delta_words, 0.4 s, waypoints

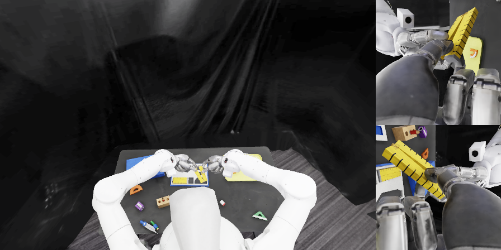R 52 988 500, -76 47 -45, -1 -71 -71, 9, tips -40 -87 194, -39 -102 193, -22 -77 99, -3 -78 93, 16 -85 82. L 18 980 508, 77 44 -46, 2 71 71, 9, tips -44 82 193, -45 99 191, -28 75 100, -8 77 94, 9 86 86. Camera 1231, -2 75 66, 100 3 0

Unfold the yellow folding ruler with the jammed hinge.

R right 4 down 1 away 15 tipnear 1 cw 6 tipleft 7 close 9 L left 15 down 8 away 9 tipnear 2 ccw 7 tipright 6 close 9i500500500r500500500
